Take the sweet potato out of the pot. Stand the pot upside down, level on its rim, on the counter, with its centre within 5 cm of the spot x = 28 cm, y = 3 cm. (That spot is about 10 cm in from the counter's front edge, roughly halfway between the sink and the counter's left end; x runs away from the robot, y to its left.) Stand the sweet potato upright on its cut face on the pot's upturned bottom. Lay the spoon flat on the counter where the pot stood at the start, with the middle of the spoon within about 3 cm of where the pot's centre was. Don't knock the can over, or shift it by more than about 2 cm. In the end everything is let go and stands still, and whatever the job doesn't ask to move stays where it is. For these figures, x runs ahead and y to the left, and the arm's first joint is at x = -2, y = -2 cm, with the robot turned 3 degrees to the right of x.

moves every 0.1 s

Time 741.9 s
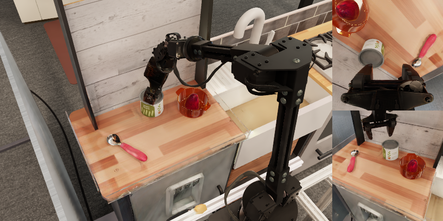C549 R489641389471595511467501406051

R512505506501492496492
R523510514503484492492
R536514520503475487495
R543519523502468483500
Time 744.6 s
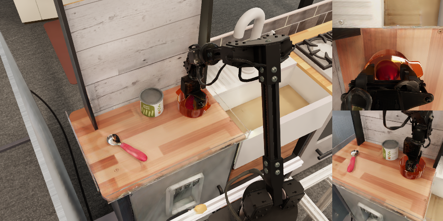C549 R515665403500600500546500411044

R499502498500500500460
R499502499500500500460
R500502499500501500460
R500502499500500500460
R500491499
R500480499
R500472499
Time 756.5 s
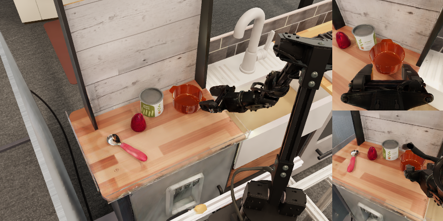C549 R523655398427552544552500585050

hold
hold
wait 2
R498504501501499500500
R496508502
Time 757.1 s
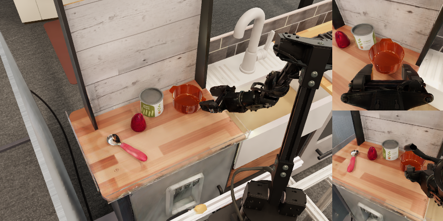C549 R523656398427552544552500586050

R495508502501498501500
R495506502
R495505503
R494505502501498500500
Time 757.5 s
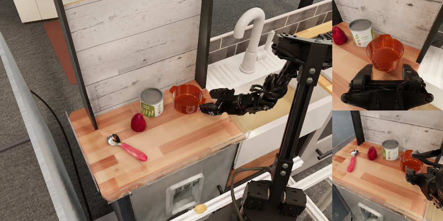C549 R523659399427552544552500586050

R494504502
R493503501
R493502501
R493500501
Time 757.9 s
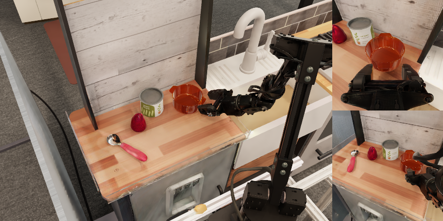C549 R522661400427552543551500586050

R494499500
R496499500502499501460
R496499500502499501460
R496499500501499501464
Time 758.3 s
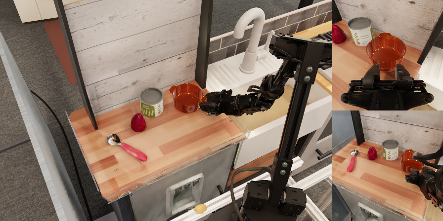C549 R522661400427552544551499586027

R496499499501499501474
R497500499501499500474
R498500500500499500474
hold
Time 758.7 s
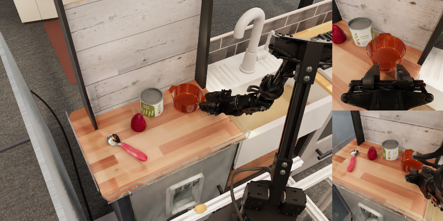C549 R522661400427552544550499586027

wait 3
R500500500500500500514
R500500500500500500511
R500500500500500500510
hold
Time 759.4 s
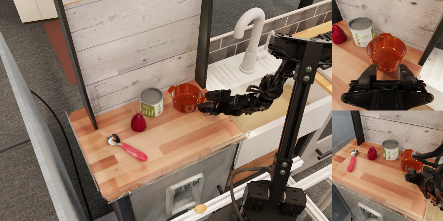C549 R521661400426552543550499587037

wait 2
R498500500500498500500
R496500501499497501500
R495500501499496501500
R495500501499496501500
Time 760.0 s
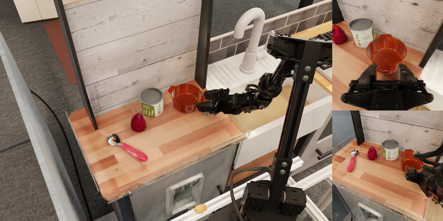C549 R520661401425552541548499588037

R497500500
hold
R499500499500500500495
R499500499500500500495
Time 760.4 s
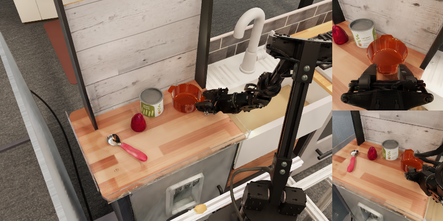C549 R520661401424552540546500589035

R500499500500500500490
R500500499500499500490
R500500500500500500490
R500499500500500500495
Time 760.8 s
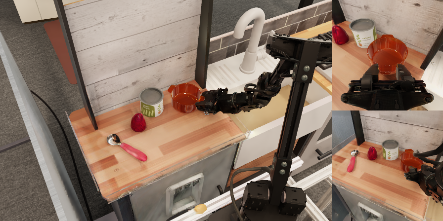C549 R520661401424552540546500589030

R500500500500500500495
R500500500500500500495
R500500500500500500505
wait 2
R500500500500500500490
hold
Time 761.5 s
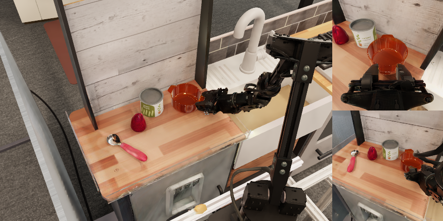C549 R520661401424552540546500589030

hold
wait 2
R500495499
R500490499
R500488499
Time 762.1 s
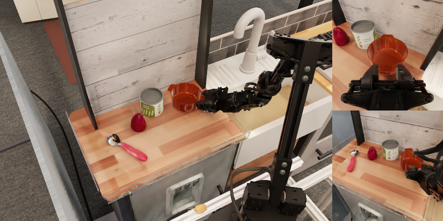C549 R520659401424552539546500589030

R500488500
R500493500
R501497499
hold
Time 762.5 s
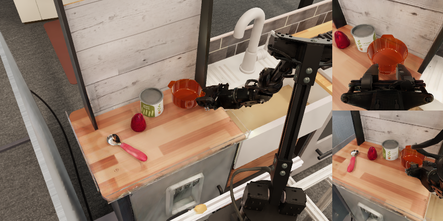C549 R520657401424551540546500589030

hold
R501489497505495498490
R502480494510490497490
R502479490523479495490
R503486486533470493490
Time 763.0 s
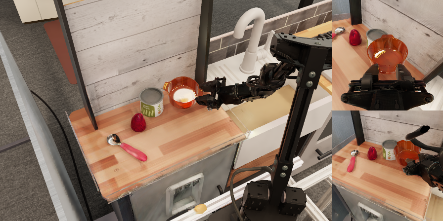C549 R518651398419549533527482594030

R502492485534468495490
R502493487535469497490
R499494487536469499490
R498495489536470500490
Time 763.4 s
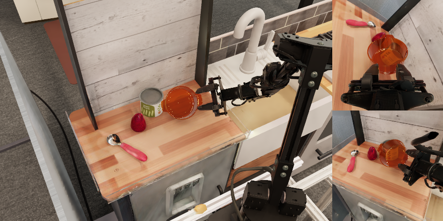C549 R517648391410542514481435574030

R496497489536470502490
R495497490537470504490
R493498490537470506490
R492498490537470508490
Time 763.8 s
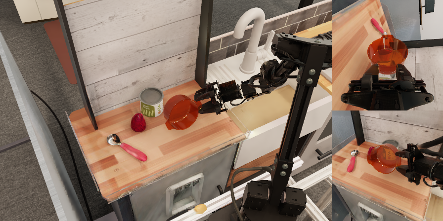C549 R515647386407535492465407508030

R489499489536469510490
R488500489536469512490
R488501490535470515490
R488501491535471517490
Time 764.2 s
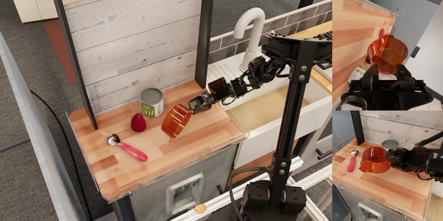C549 R511646381410529468492416447030

R487501492534471519490
R487502492533471521490
R487504494532471524490
R486505496530471526490
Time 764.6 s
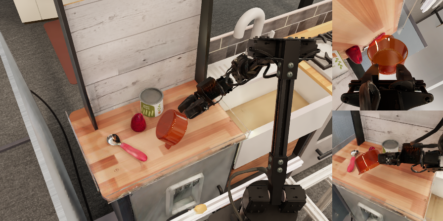C549 R506646379419523446541456420030

R486507500527473527490
R487508502525475527490
R492515505517483518490
R497521507510491508490
